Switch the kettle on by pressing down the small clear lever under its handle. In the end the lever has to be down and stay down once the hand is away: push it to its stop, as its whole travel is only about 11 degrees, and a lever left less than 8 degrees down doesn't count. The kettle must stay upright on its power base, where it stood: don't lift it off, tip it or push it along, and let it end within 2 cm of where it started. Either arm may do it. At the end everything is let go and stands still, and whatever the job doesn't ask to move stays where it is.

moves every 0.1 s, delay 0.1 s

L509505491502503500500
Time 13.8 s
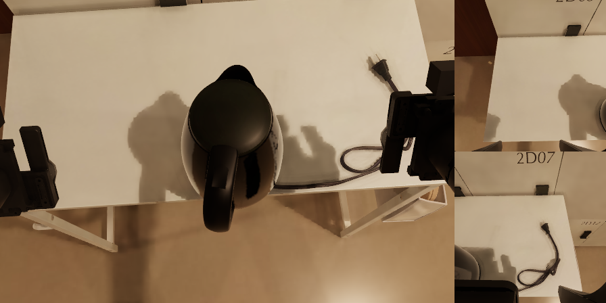C572 R557642301497565576600499504075 L430647292495569572600501505074

L518509483504505499500
L527517475505508499500
L532524472505509498500
L533527475504508498500
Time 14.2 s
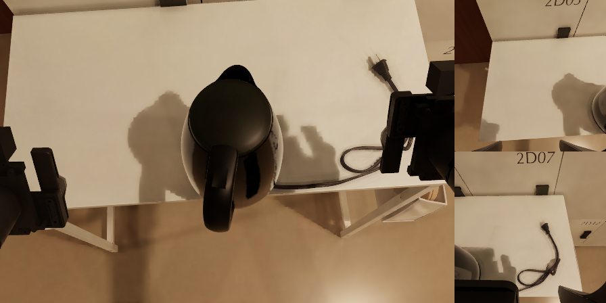C572 R557642301497565576600499504074 L435647286499564577600501500074

L533529479504508498500
L534528482505507498500
L532528483505506498500
L532528486506506498500
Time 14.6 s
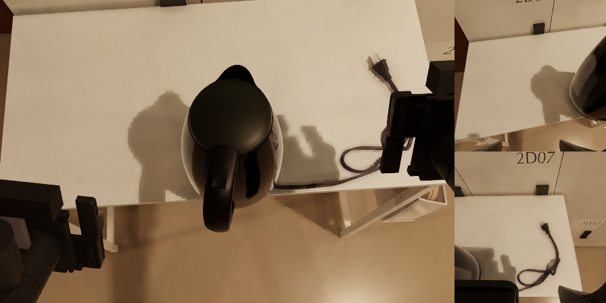C572 R557642301497565576600499504074 L447654278511559580599500487074

L532528488506505498500
L531528490506505498500
L532529493506504498500
L532528496507504498500
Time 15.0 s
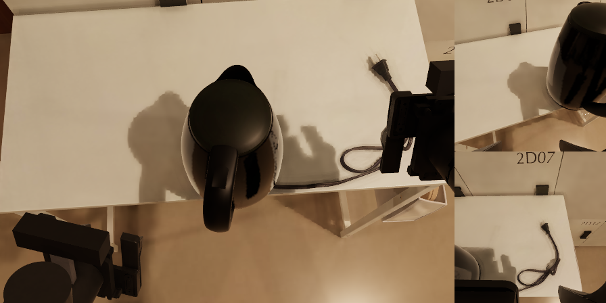C572 R557642301497565576600499504074 L459662273521553582597499476074

L532528497507504498500
L532526500507504498500
L533525502508503498500
L532525504508503498500
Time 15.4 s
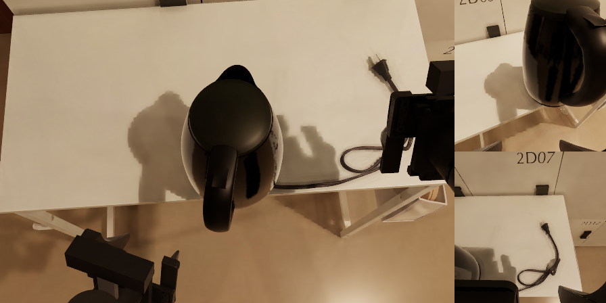C572 R557642301497565576600499504074 L471669270530547583594500466074

L521519504506501498500
L517514506506500498500
L516510506506501497500
L517514504505502498500
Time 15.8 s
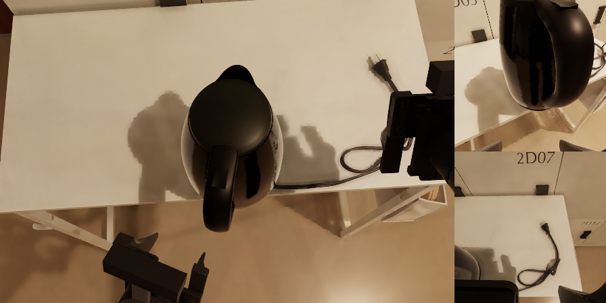C572 R557642301497565576600499504074 L480674271535542584592500462074

L514517500503502500500
L511516500502502500500
L506512500
L503512500
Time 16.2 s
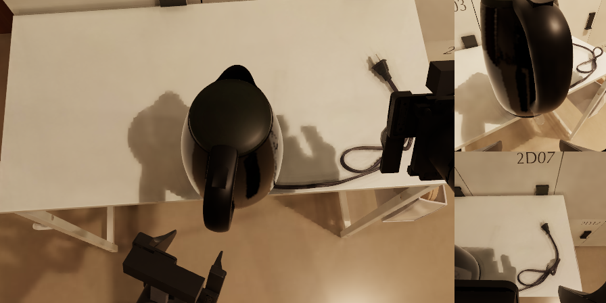C572 R557642301497565576600499504074 L486676272539537584591500459074

L503514498500501502500
L503517497
L503518497500501503500
L503518497500501503500
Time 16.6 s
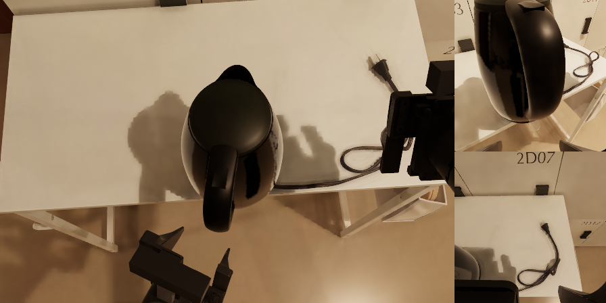C572 R557642301497565576600499504074 L489676273540535585591499458074

L500517496500501503500
L497515496499501503500
L495513496499500504500
L495514496498500504500
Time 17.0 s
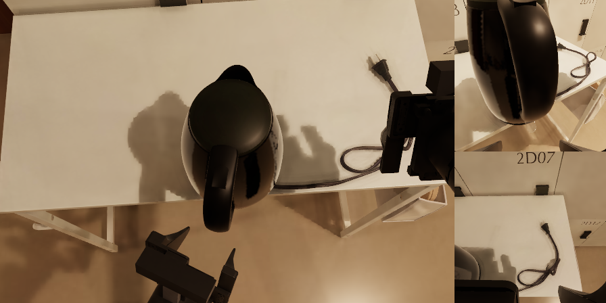C572 R557642301497565576600499504074 L490677273541533585590498457074

L494515496498500505500
L494515495498500505500
L494515495498500505500
L494515495498500505500
L494515495498500505500
L494515495498500505500
L495514496498500504500
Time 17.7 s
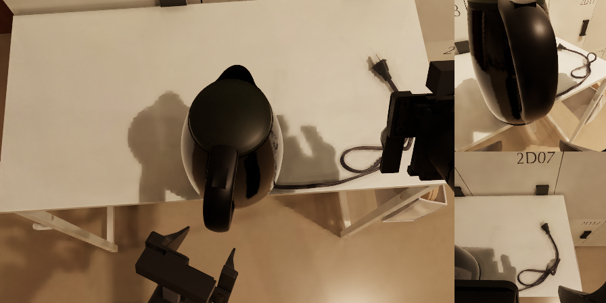C572 R557642301497565576600499504074 L490677273541533585590499457074

L495513496498500504500
L496512496498500503500
L495512496498500503500
L496513496498501503500
L496512496498501503500
L496512496498500503500
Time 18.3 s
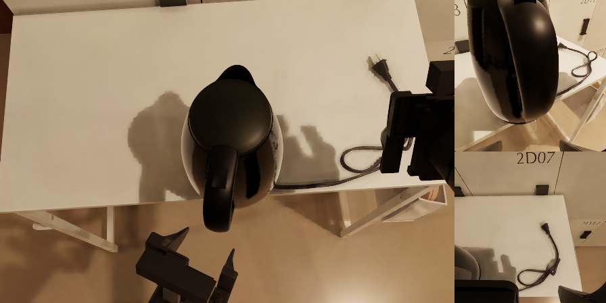C572 R557642301497565576600499504074 L490678273541533585590499457074

L496512497498500503500
L496512497498501503500
L496512496498501503500
L496511496498501503500
L496511496498501503500
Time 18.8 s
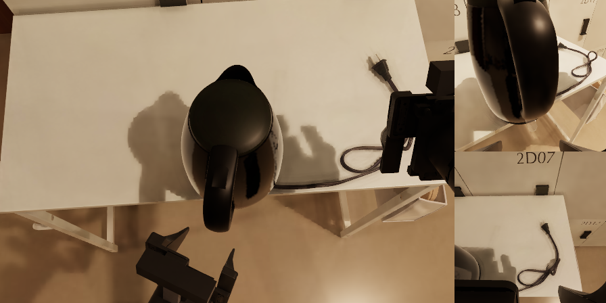C572 R557642301497565576600499504074 L490678273541533585590499457074

L496511496498500503500
L496511496498501503500
L496511496498500503500
L496511496498500503500
L497511499499500503460
L499512502501500502460
L499512502501500502460
L499511503502500502462
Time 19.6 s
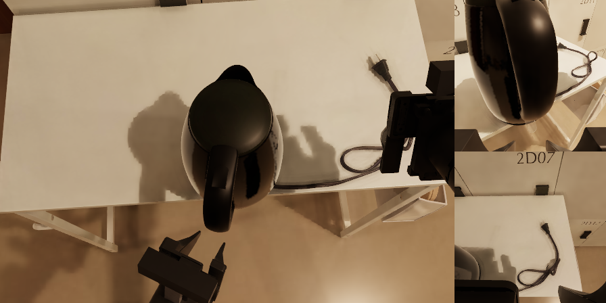C572 R557642301497565576600499504074 L491678273541533585590500457028

L499507505503500501483
L499506505
L500507505502500501500
L500508505503500501500
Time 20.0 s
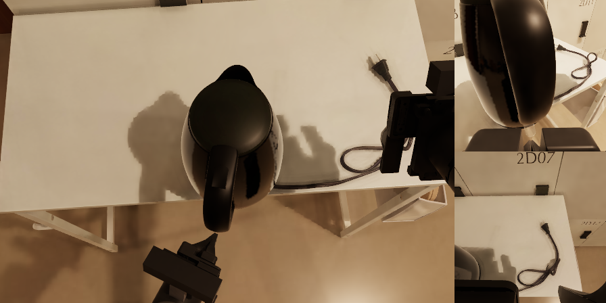C572 R557642301497565576600499504074 L492679275542530586590500456000

L499509504
L498508505502500501500
L498507506502500500500
L498507505
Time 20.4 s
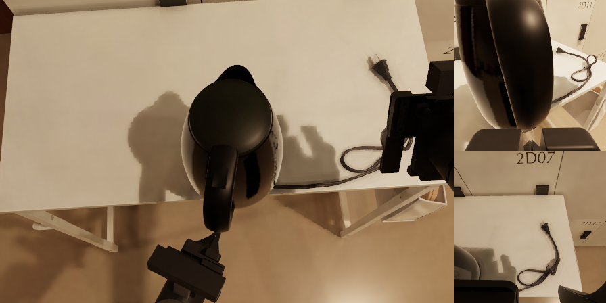C572 R557642301497565576600499504074 L493680277542527587590501456000

L500508504502500501500
L501508504502501501500
L501508503
L501507504502501501500
